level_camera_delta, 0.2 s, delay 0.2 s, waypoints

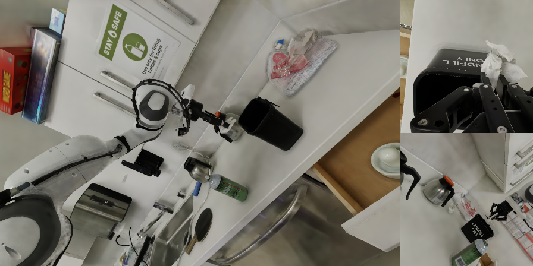R -187 228 618, 9 100 3, -25 -1 97, 14. Camera 454, -39 23 89, 51 86 0

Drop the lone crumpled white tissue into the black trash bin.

R543495499499500498486
